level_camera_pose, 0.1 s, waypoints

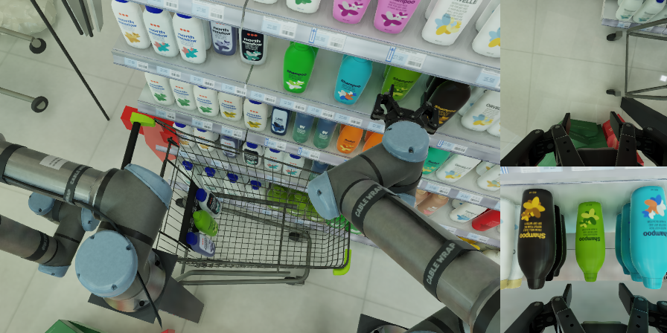R 362 832 531, 29 21 93, -96 1 30, 71. L -596 1463 384, 0 100 4, 99 0 -14, 62. Camera 1022, 0 92 38, 100 0 0
R591708383529521593404501530071 L351866346500600504599500486062

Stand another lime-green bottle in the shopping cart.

R596709398529521593405500530070
